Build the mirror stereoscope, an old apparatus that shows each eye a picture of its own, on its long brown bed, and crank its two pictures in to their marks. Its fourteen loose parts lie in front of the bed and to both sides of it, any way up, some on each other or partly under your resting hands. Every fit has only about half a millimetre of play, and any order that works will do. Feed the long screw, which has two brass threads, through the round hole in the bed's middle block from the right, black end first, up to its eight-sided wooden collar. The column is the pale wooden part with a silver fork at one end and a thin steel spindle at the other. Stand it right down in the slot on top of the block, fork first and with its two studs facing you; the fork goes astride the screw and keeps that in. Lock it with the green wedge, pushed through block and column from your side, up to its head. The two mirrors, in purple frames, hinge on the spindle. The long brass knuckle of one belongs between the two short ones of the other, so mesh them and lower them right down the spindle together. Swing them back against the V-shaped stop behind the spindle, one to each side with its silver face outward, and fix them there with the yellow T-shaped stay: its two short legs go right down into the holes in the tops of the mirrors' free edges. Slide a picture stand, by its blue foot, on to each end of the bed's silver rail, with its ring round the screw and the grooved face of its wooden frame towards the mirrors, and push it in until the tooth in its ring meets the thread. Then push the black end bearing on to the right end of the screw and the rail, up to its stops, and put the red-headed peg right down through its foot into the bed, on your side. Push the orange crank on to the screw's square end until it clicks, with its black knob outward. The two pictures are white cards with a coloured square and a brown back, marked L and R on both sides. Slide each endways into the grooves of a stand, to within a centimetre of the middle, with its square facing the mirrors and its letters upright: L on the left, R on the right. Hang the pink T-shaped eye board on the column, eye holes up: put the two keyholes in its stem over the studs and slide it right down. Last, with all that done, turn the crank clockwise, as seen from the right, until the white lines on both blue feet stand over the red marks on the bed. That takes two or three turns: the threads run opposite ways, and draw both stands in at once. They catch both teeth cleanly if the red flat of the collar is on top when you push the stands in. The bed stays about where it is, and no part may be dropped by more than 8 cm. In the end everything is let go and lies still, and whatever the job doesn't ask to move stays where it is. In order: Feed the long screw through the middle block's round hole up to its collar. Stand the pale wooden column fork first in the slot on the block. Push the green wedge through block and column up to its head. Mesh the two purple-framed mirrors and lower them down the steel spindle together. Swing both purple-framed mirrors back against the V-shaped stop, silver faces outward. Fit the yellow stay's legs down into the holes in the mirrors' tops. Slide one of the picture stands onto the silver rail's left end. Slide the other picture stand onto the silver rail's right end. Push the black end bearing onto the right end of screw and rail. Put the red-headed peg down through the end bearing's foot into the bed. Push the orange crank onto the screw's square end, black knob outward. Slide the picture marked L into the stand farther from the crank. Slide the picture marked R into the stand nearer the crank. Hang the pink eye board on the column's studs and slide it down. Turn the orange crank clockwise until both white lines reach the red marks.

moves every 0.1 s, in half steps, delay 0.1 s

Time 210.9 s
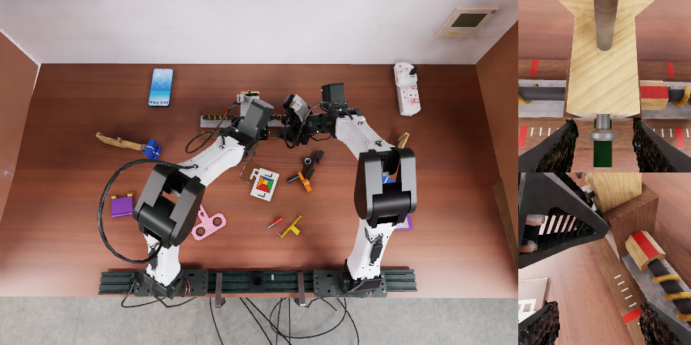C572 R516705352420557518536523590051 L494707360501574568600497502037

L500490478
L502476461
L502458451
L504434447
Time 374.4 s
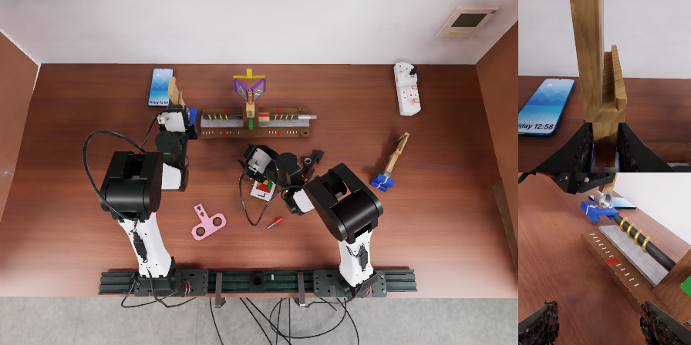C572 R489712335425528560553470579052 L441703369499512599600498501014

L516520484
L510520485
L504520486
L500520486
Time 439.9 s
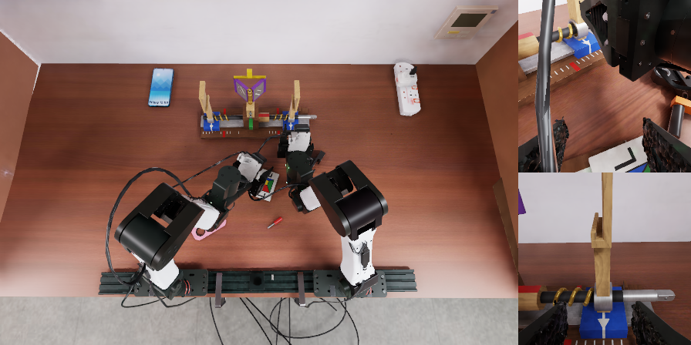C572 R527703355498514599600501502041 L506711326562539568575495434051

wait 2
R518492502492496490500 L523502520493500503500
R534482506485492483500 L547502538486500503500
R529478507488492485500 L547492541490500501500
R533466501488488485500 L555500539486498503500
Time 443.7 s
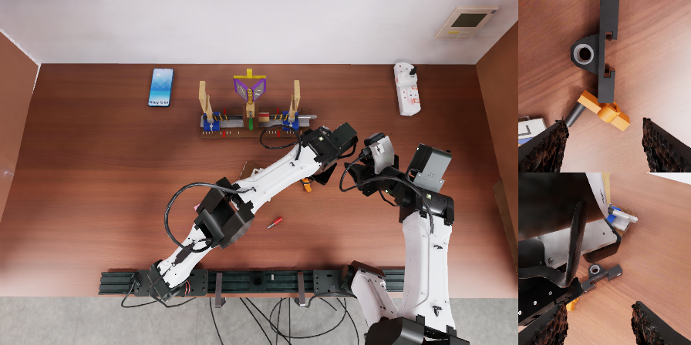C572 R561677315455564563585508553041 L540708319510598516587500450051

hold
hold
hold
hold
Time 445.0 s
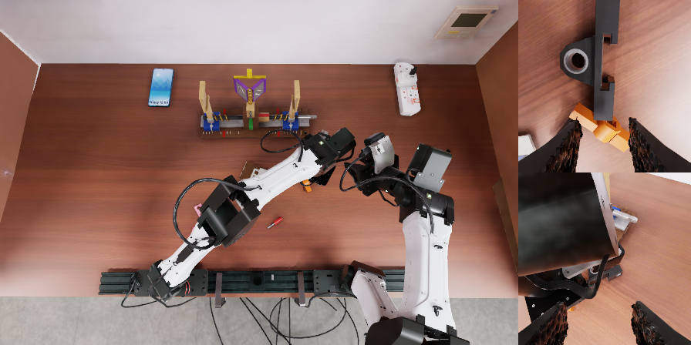C572 R561677315455564563585508553041 L541715320510598517587500451031

L497524501
L495526504
L496526507
L496522507
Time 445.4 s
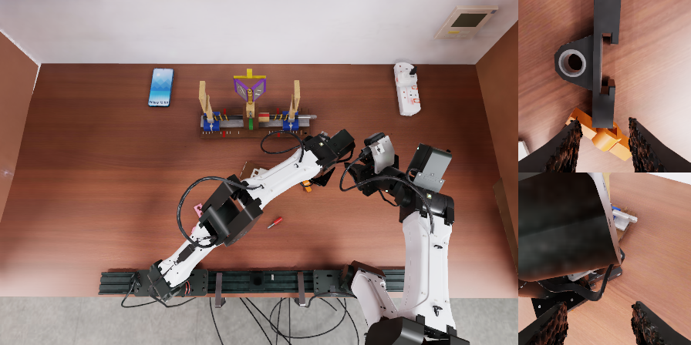C572 R561677315455564563585508553041 L541718320509598517587500451031

L492518504
L491516503
L491514503
L491514503
L491514503
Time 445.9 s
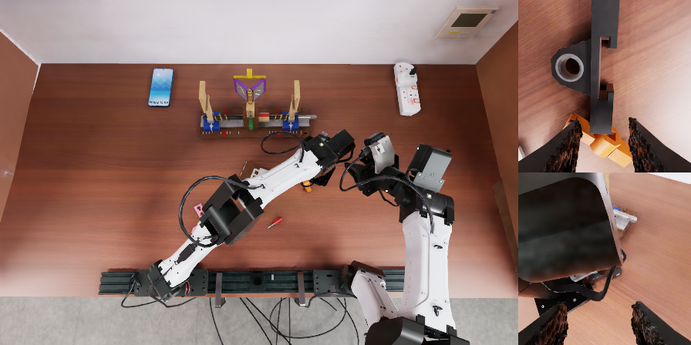C572 R561677315455564563585508553041 L542719321510598517587500451031

L490514501
L492510497
L494504501
hold
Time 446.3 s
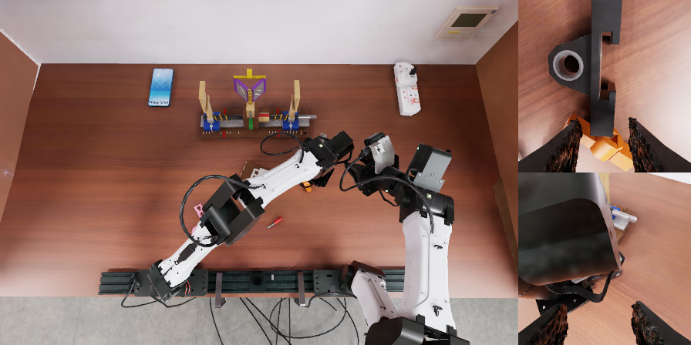C572 R561677315455564563585508553041 L541720320509598516587500451031

hold
hold
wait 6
L502498501501502498500
L502500501
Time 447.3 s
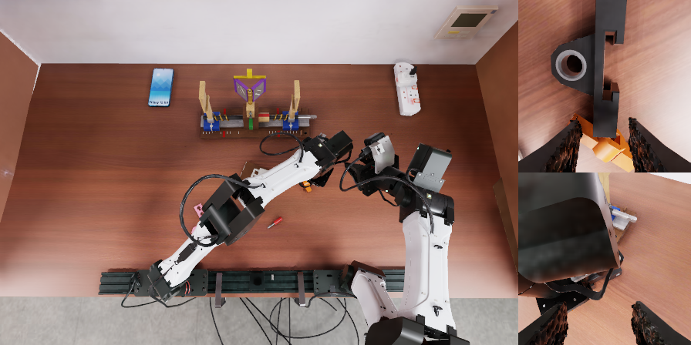C572 R561677315455564563585508553041 L541721320509598516587500451031

L500500500
L502498501
L502498501
hold
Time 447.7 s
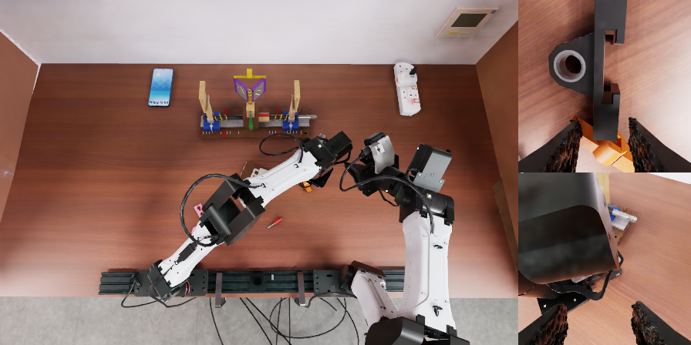C572 R561677315455564563585508553041 L541721320509598516587501450031

L502500501
hold
L503500502
hold
L502502501
hold
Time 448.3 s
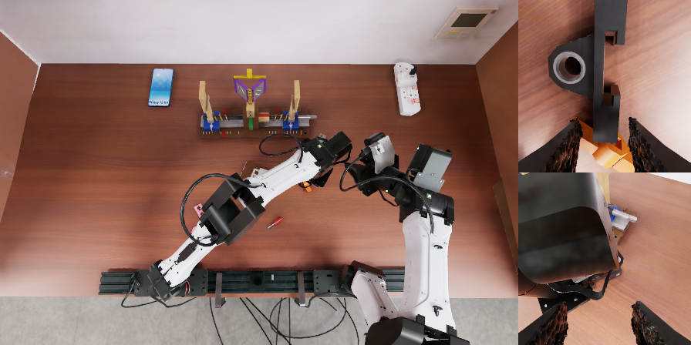C572 R561677315455564563585508553041 L541722321509598517587500450031

L503504499
hold
L502504501
L502504501
L502506501
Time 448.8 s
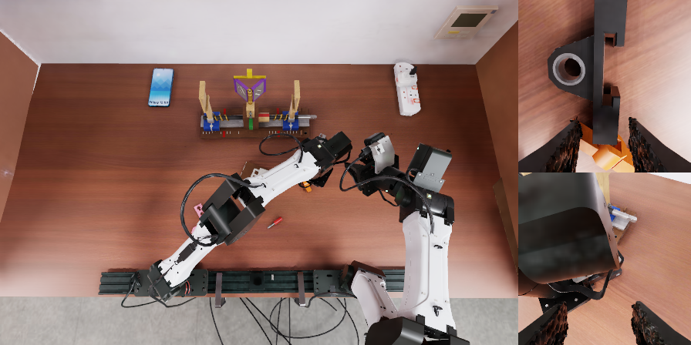C572 R561677315455564563585508553041 L541722321509598517587500450031

L503508499
L503508499
L501510498
L501510498
L501512498
L500512500
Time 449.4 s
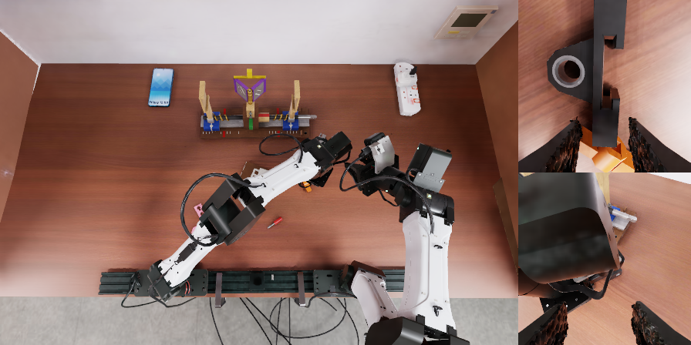C572 R561677315455564563585508553041 L541722321510598517587500450031

L500512500
L500514500
L501514498
L501516498
L501516498
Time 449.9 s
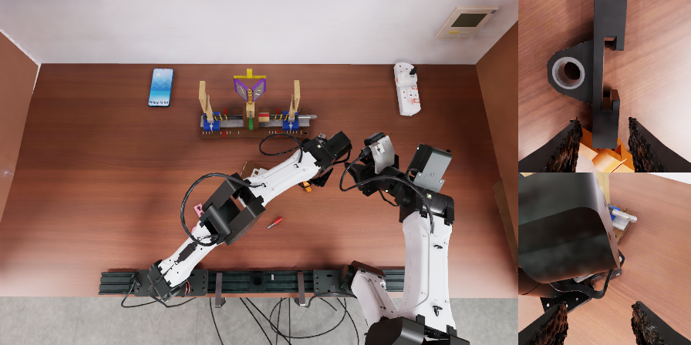C572 R561677315455564563585508553041 L541722321510598517587500450031

L501516498
L499514497
L499514497
L499514497
L499514497
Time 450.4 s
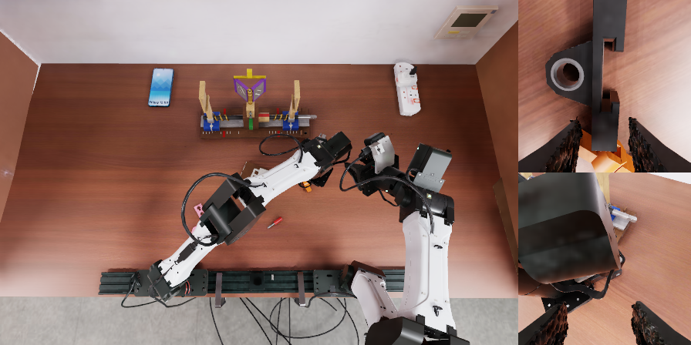C572 R561677315455564563585508553041 L541723321510598517587500450031

L499512497
L499506497
hold
hold
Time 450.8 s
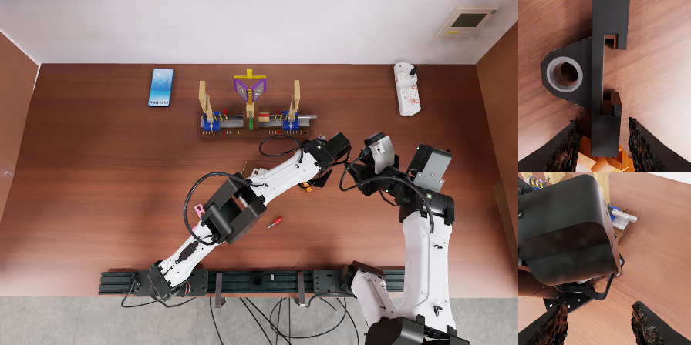C572 R561677315455564563585508553041 L541724321509598517587500450031

L500500500500500500468
L501500498500500500468
L501500498498500499483
L500500500498500499483
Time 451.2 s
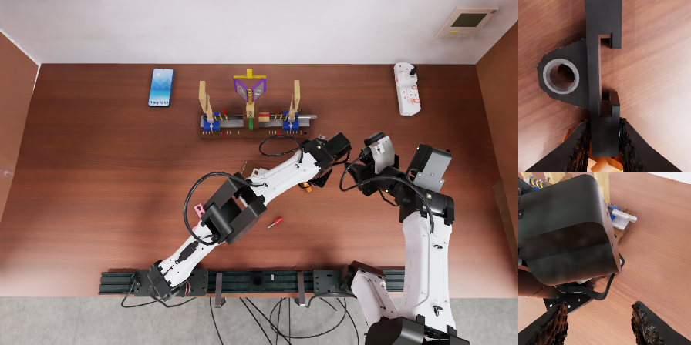C572 R561677315455564563585508553041 L541724321509598517587500450018

L501500498500500500483
L504450505505500496490
L508400510510500492490
L506400506506500494490
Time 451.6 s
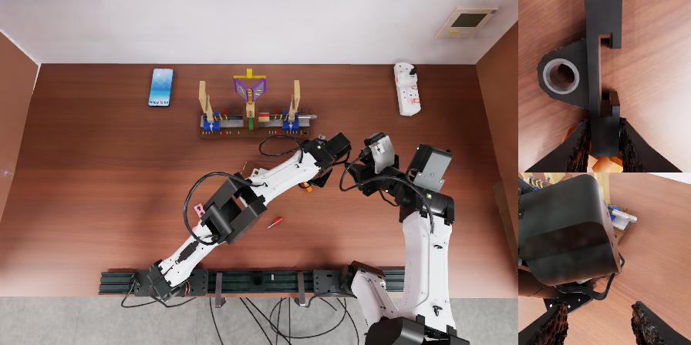C572 R561677315455564563585508553041 L540724321508598516587501450018

L511406509507500493490
L512420511506500492490
L512434511506500492490
L514442512507500490490
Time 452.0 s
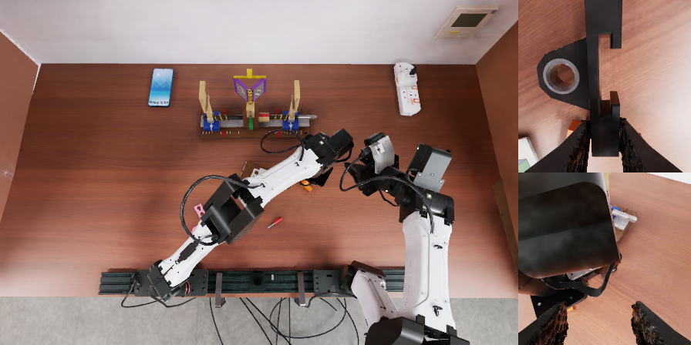C572 R561677315455564563585508553041 L539718320505599514587502450018

L513452509507500490490
L510456507506500492490
L510456507506500492490
L509456508506500492490
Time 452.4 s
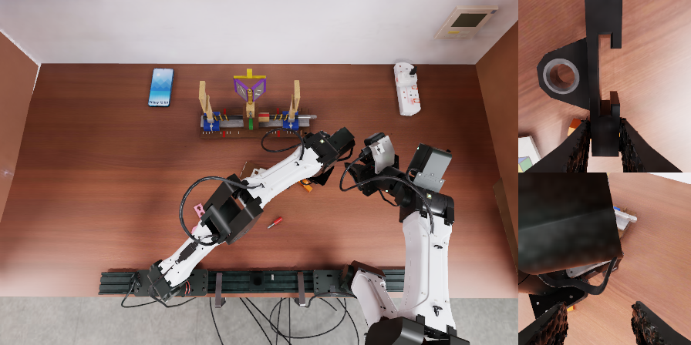C572 R561677315455564563585508553041 L540717320506599514587502450018

L509462508507500493490
L504468505506500494490
L502474504
L503484502
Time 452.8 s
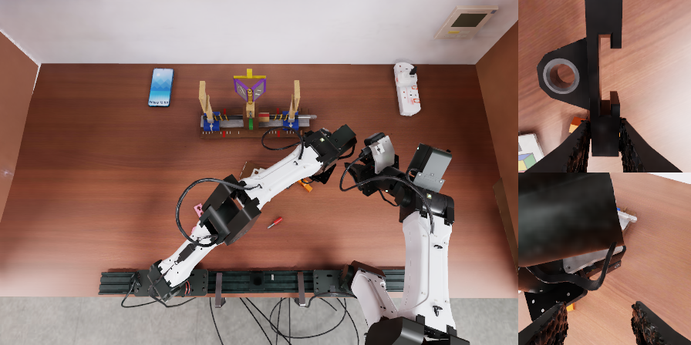C572 R561677315455564563585508553041 L541713321509598516587500450018

L502498501
L500506500
L498506499
L498506499
L498506499
L498506499
L498506499
L498506499
L498506499
L498506499
L498506499
L498506499
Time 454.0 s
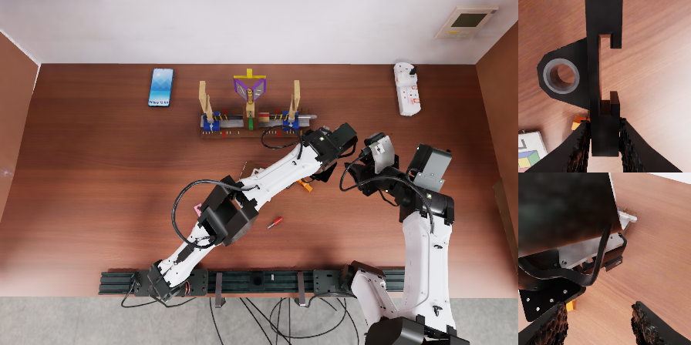C572 R561677315455564563585508553041 L541711321510598518587500450018

L499506497
L498506499
L498506499
L498506499
L500504500
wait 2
L493502503499510497490
L487502506500520493490
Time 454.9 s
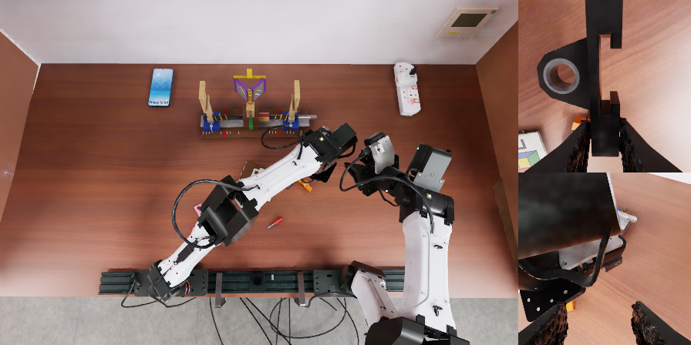C572 R561677315455564563585508553041 L541712321510598518587500450018

L474486514506534487490
L469458525512542482490
L466438530519546482490
L465434527524550482490
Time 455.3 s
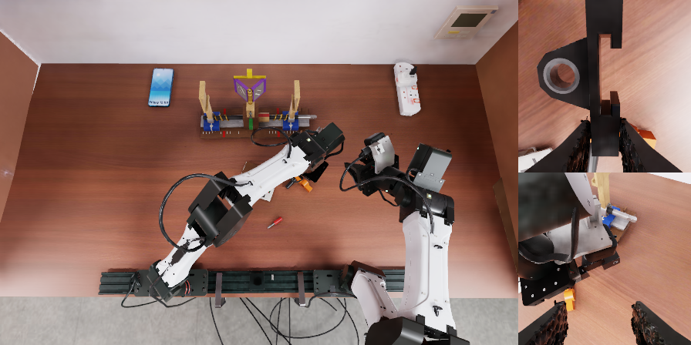C572 R561677315455564563585508553041 L537713324517596520579499439018

L465442520526552486490
L462448518528552490490
L460448517531550494490
L458448515532550495490
